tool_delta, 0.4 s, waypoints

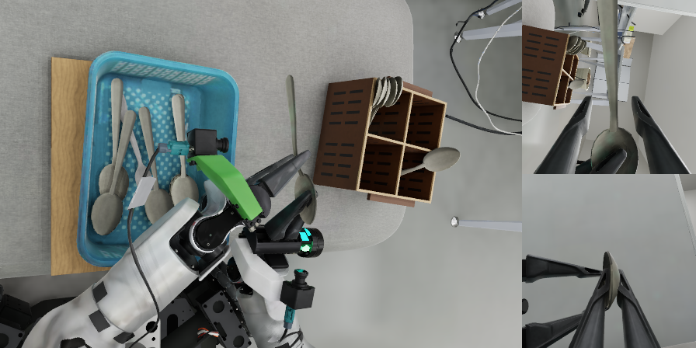R 321 473 -62, 18 -69 70, 98 14 -10, 7. L 302 482 -8, 84 3 55, -5 -99 13, 35. Camera 716, 48 88 -5, 88 -48 0

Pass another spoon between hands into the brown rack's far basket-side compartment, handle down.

R505517512506486498493 L501501461496499506499
